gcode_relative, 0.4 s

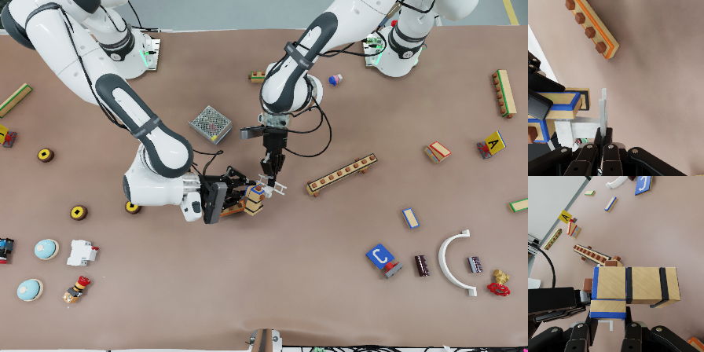R 560 -26 128, -19 81 -55, 70 -28 -66, 31. L 533 41 102, 80 -6 -60, -51 44 -74, 5. Camera 861 37 1038, -35 -2 -94, -1 100 -2

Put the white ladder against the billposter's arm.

T1 G91 G1 X-0.4 Y1.2 Z0.8 A0.0 B0.0 C0.0 S0.3
T2 G91 G1 X0.0 Y-0.1 Z0.0 A0.0 B0.0 C0.0 S0.0
